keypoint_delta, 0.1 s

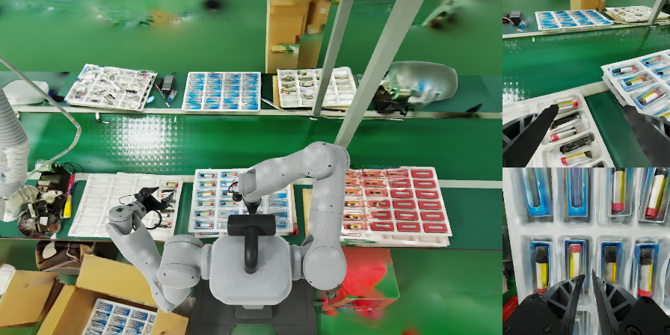R -17 1177 438, -1 100 0, 1 0 100, 15. L -406 1132 504, 35 59 73, 92 -6 -39, 82. Camera 1280, -1 88 48, 100 2 0

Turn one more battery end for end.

R500504492503500505503500496
